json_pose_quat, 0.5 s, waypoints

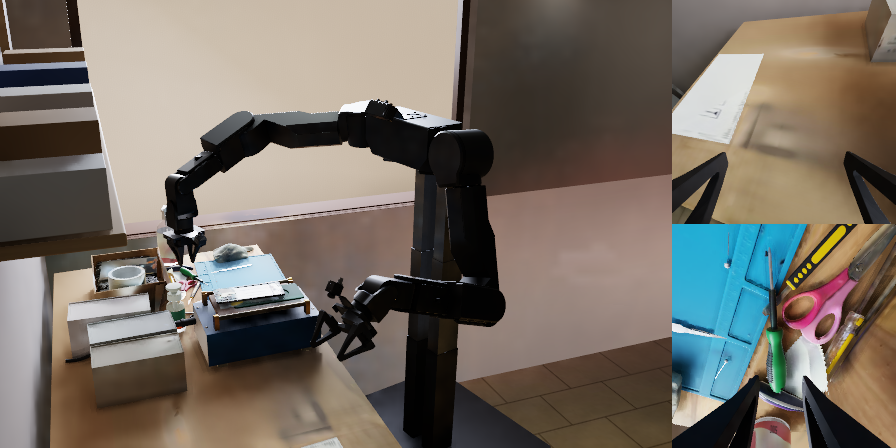R 609 -392 56, -1 0 -100, 99 15 -1, 35. L 583 337 113, 85 11 -51, 3 -99 -17, 99. Base. Camera 1261 1417 853, -51 -79 -34, -84 54 0
{"right": {"position": [0.609, -0.392, 0.056], "rotation": [0.004, -0.654, -0.757, 0.001], "gripper": 0.035}, "left": {"position": [0.583, 0.337, 0.113], "rotation": [0.081, -0.869, 0.028, -0.488], "gripper": 0.099}, "base": [0.000, 0.000, 0.000]}

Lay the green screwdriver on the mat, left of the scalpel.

{"right": {"position": [0.608, -0.399, 0.045], "rotation": [0.004, -0.648, -0.761, 0.003]}, "left": {"position": [0.583, 0.336, 0.112], "rotation": [0.079, -0.869, 0.030, -0.488]}, "base": [0.000, 0.000, 0.001]}
